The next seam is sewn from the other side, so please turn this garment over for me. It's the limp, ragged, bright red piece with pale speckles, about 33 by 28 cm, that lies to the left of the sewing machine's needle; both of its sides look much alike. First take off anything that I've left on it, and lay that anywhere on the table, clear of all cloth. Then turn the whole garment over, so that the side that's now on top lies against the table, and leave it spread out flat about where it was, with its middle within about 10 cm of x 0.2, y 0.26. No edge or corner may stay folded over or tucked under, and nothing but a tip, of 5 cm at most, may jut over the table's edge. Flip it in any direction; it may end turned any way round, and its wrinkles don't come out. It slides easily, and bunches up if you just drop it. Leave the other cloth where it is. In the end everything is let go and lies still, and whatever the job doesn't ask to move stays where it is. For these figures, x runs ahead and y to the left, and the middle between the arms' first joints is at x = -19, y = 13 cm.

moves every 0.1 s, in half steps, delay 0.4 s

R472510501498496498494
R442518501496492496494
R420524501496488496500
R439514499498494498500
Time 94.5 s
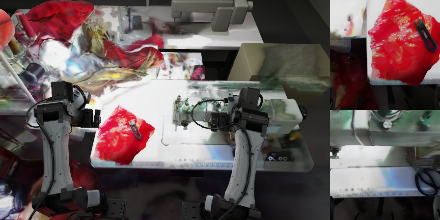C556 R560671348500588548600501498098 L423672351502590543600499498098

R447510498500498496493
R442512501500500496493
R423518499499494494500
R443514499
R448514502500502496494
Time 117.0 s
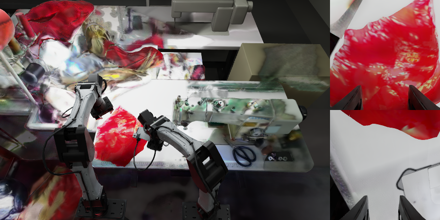C556 R488726352496599517529485594031 L427714383502599515580490559043

R444524537483534494500 L505566524488466497495
R453526528483530492500 L504560518488470499495
R464526516483526492500 L506550513490476499500
R477518507487522491500 L503536512494480499500
R491520495489516493500 L503534508496488500500
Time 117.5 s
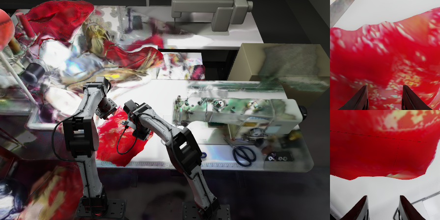C556 R473731364500600510547492588031 L429728388502600505566495575033

R501520488493510493500 L503534506498492500500
R501522488495506495500 L504538502496494500500
R499520492500506496500 L504536496494496501500
R499524492500504496500 L503538490492498501500
R499526494 L503538488492498501500
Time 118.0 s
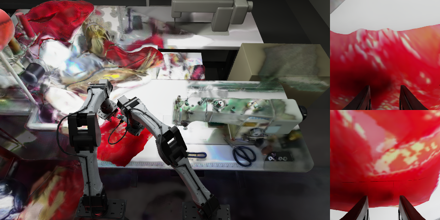C556 R467736368502600503555497583031 L429734391502600504559496581030

R496520498 L503540488492498501500
R494518501 L503540488492498501500
R494516501 L503540488492498501500
R494512501 L503536488492498499500
R494510501 L503532488492498499500
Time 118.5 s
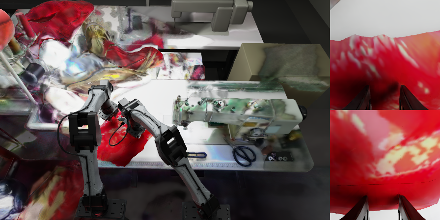C556 R468740367504600501556497583031 L429738391502600505558495581030

R494508501 L503528488492498499500
R496508500 L503528488490498499500
R496508500 L503526488490498499500
R496508498 L503526488490498499500
R498506498 L503524488492498501500
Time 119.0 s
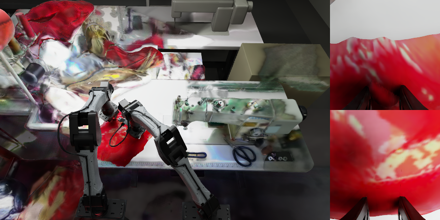C556 R468741367503600501556498583031 L429740392502600505558495581030

R498506498 L503522488492498501500
R498506498 L503522488492500501500
R498506498 L503522488492500501500
R498506498 L503522488492500501500
R498506498 L503520488492500501500
